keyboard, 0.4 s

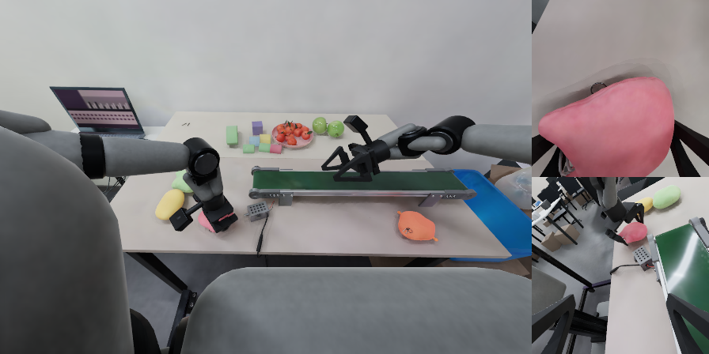R 170 335 346, -90 37 -22, -2 47 88, 89. L -146 492 309, -9 99 11, -62 -14 77, 90. Base. Camera 515, 0 72 70, 100 0 0

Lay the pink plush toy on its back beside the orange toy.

R> a12 r3 w5 k2 e2 j2 L> w1 x15
